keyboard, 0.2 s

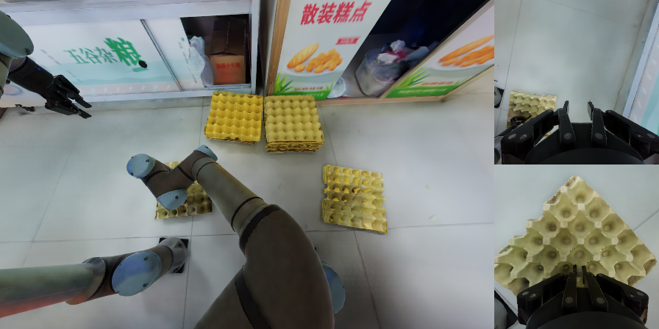R -329 699 134, 1 100 0, 62 -1 78, 13. L -614 408 364, 1 100 0, -28 0 96, 44. Camera 759, -2 94 33, 100 2 0

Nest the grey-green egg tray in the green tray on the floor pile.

R> d8 r3 w3 x13 L> x1
